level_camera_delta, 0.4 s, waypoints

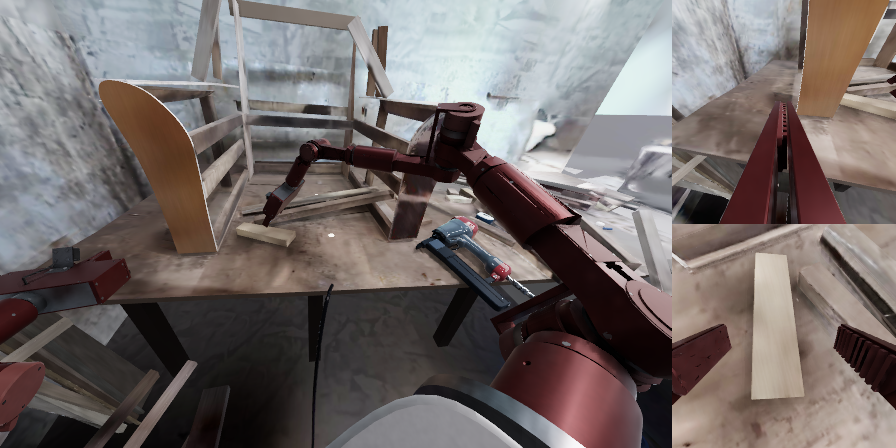R -208 409 689, -47 86 22, 30 -7 95, 87. L -484 336 356, -28 25 93, 96 0 29, 0. Base. Head -36 33. Camera 508, 3 53 85, 100 -6 0

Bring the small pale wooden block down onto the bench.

R465577500492497497499 L500500500500500500500 E500500
